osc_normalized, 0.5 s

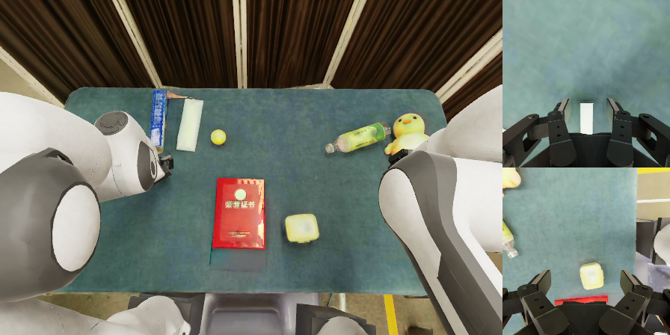R 322 -257 307, -3 1 -100, -100 0 3, 85. L 409 332 34, 0 1 -100, -63 78 1, 45. Camera 144 13 850, 37 3 -93, 10 -99 1

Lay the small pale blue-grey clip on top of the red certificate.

[0.000, 0.000, 0.000, 0.000, 0.000, 0.000, -1.00, 0.001, 0.001, -0.006, -0.001, -0.003, -0.001, 0.40]
